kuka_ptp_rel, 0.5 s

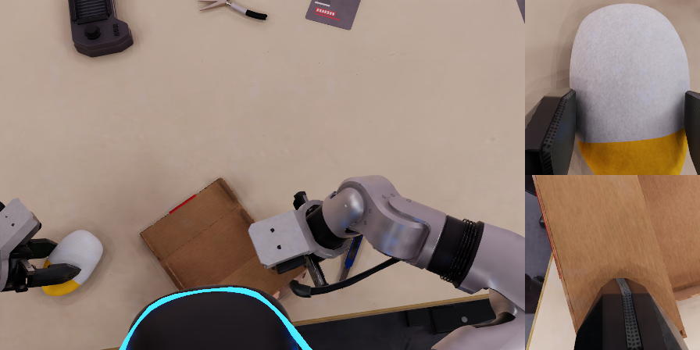R joints -74 -78 58 -31 45 33 58, 205 -63 106, -13 55 -82, 97 26 3, 0. L joints -40 82 -43 18 -55 22 -63, 262 232 39, 20 -65 -73, -74 -59 32, 51. Camera 31 -32 791, 40 -3 -92, -11 -99 -1

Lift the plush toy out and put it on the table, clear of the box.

L: PTP_REL {A1 0.14, A2 -0.14, A3 -0.02, A4 0.29, A5 0.11, A6 -0.27, A7 -0.12}
L: GRIP(11.3)
